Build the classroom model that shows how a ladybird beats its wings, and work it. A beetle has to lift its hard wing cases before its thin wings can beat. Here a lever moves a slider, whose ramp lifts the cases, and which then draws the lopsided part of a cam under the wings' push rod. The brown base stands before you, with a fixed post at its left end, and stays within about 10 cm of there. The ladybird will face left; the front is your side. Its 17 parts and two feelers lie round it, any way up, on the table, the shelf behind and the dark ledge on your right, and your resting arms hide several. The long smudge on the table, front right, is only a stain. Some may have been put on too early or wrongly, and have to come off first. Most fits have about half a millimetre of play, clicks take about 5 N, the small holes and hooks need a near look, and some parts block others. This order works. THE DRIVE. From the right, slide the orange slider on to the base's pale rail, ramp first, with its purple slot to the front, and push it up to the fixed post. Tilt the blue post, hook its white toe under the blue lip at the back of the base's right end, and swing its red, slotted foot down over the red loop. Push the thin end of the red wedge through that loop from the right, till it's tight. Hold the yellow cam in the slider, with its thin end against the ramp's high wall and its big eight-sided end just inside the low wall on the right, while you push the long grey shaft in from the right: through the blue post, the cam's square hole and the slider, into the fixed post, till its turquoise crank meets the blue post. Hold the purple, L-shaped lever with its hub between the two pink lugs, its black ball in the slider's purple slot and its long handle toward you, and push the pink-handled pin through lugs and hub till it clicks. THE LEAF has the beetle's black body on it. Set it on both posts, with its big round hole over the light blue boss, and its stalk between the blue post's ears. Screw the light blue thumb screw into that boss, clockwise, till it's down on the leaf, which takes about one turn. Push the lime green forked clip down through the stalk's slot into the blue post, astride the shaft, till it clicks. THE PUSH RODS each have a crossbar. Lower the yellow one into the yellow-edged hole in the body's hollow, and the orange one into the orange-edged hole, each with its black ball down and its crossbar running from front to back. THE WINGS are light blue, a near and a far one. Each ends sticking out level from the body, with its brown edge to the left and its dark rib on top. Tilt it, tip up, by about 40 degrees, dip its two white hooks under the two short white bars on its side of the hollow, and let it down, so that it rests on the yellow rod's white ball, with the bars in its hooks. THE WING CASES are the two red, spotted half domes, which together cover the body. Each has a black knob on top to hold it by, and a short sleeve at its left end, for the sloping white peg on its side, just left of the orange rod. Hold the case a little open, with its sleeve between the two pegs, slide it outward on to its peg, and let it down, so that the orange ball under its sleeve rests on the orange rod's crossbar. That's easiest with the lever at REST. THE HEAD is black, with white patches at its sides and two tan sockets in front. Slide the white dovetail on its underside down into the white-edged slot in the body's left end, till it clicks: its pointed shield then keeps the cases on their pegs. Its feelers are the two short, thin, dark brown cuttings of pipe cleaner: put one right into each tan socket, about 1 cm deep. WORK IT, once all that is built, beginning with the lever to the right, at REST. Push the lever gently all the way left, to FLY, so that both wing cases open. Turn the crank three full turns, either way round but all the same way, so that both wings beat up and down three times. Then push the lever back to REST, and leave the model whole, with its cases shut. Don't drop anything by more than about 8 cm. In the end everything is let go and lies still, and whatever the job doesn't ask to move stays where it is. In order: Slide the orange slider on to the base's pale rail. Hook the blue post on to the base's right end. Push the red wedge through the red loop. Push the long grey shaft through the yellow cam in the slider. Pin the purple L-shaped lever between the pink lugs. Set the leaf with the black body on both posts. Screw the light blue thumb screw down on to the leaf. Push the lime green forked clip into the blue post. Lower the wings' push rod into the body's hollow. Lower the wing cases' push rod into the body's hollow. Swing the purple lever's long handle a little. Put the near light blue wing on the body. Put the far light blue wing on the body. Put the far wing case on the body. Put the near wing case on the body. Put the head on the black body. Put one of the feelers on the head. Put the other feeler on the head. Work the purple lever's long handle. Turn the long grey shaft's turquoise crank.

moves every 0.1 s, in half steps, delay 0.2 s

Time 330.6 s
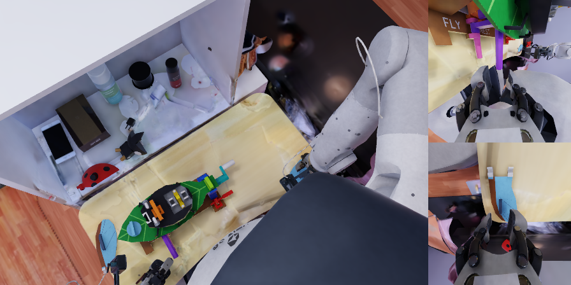C573 R572778313498600499445500584033e583640335 L466764247549552570546417530037e409658212

L511510512
L511508512
L509508511
L507506507
